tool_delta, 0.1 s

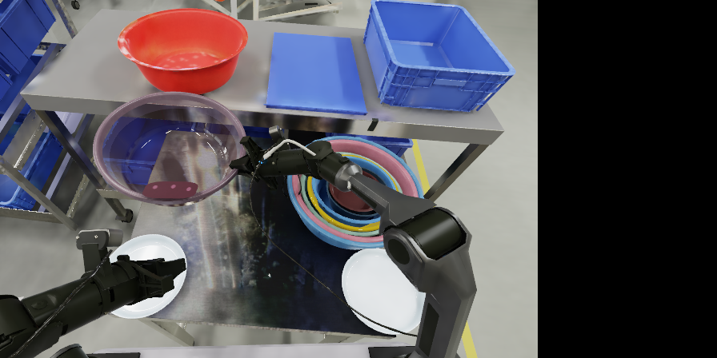R -55 548 442, -83 48 27, -45 -87 18, 6. L -153 484 168, 51 64 57, -85 50 19, 37. Camera 701, 4 80 60, 100 -4 0

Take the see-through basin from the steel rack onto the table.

R507479513500501500494 L500500500500500500501
